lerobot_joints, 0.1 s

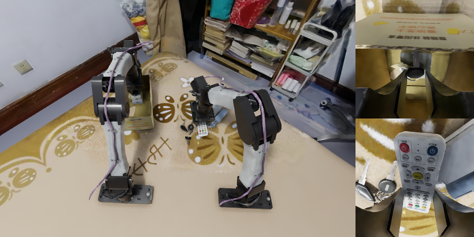R joints 26 110 72 -37 4 15, 333 -72 34, 26 4 -97, 18 -98 0, 44. L joints 3 127 111 -58 -2 -6, 461 251 92, 27 4 -96, 15 -99 0, 28. Camera -188 31 846, 55 1 -83, 4 -100 1
{"right_j1.pos": 25.9, "right_j2.pos": 110.2, "right_j3.pos": 72.0, "right_j4.pos": -37.3, "right_j5.pos": 4.0, "right_j6.pos": 15.0, "right_grip.pos": 51, "left_j1.pos": 2.7, "left_j2.pos": 126.6, "left_j3.pos": 110.5, "left_j4.pos": -58.2, "left_j5.pos": -1.5, "left_j6.pos": -5.6, "left_grip.pos": 32}

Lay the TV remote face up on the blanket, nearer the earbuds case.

{"right_j1.pos": 25.9, "right_j2.pos": 110.2, "right_j3.pos": 72.0, "right_j4.pos": -37.2, "right_j5.pos": 4.0, "right_j6.pos": 15.1, "right_grip.pos": 0, "left_j1.pos": 2.7, "left_j2.pos": 126.6, "left_j3.pos": 110.5, "left_j4.pos": -58.2, "left_j5.pos": -1.5, "left_j6.pos": -5.8, "left_grip.pos": 49}
